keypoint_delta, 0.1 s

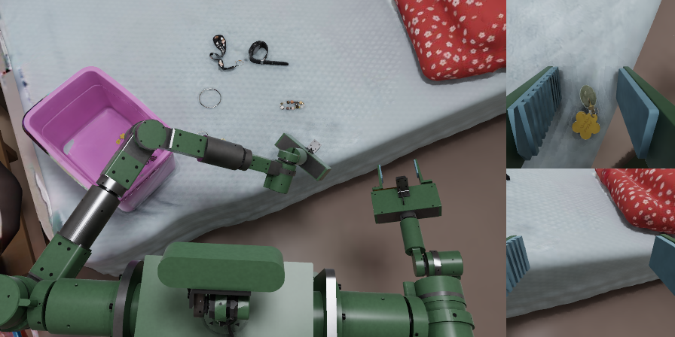R 396 1079 421, 6 33 94, 95 -31 5, 86. L 193 1221 510, 33 87 36, 73 0 -68, 40. Camera 1237, 1 93 36, 100 -2 0

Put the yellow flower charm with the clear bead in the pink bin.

R500500500500500500500500500 L500503499497499504504499498
